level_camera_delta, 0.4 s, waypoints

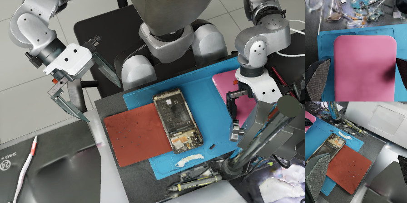R -93 558 297, 66 59 -47, -61 5 -79, 82. L 224 719 345, 14 87 -47, -96 0 -28, 79. Camera 766, 0 89 46, 100 0 0

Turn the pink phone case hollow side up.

R500500500 L475454511459539495496
